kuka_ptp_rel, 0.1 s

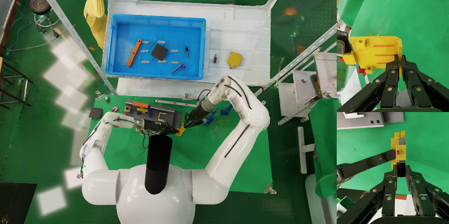R joints 135 -56 -124 60 -39 -80 121, 320 -157 178, -23 38 -89, -37 -89 -29, 13. L joints -64 64 36 -67 81 76 54, 302 -103 101, -7 -87 -48, -52 45 -73, 5. Camera 40 -42 1347, 30 -1 -95, -1 -100 1

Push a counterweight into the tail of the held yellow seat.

R: PTP_REL {A1 -0.40, A2 -0.31, A3 0.09, A4 -0.90, A5 0.10, A6 -0.36, A7 -0.44}
R: GRIP(0.0)
L: PTP_REL {A1 0.07, A2 -0.04, A3 -0.07, A4 -0.14, A5 0.01, A6 -0.02, A7 -0.06}
L: GRIP(0.0)
